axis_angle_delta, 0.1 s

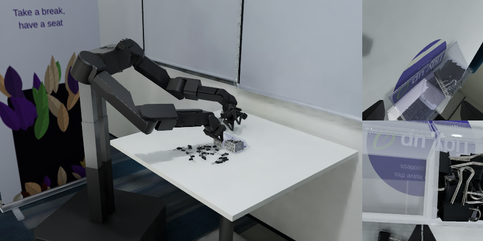R 571 69 50, 35 45 -82, 87 -49 9, 1. L 598 263 58, 40 -72 -56, 62 -24 75, 60. Camera 987 -1670 802, -32 88 -34, 94 34 0

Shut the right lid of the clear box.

right position: 0.1 0.5 0.2; rotation: -0.75 -0.58 0.33 1.0; gripper: 0.1
left position: 0.0 0.0 0.0; rotation: 0.69 -0.20 0.69 0.1; gripper: 6.1
